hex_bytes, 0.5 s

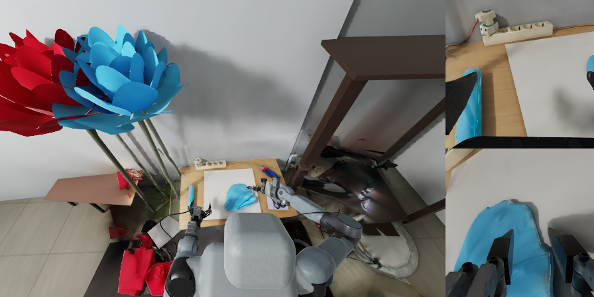R 186 1223 637, -65 61 45, 74 63 22, 35. L -136 1108 487, 15 29 95, 99 2 -16, 101. Camera 1249, -1 77 64, 100 1 0

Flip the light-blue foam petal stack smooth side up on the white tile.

84D7E280081581E7FDAF6800800800800800800000
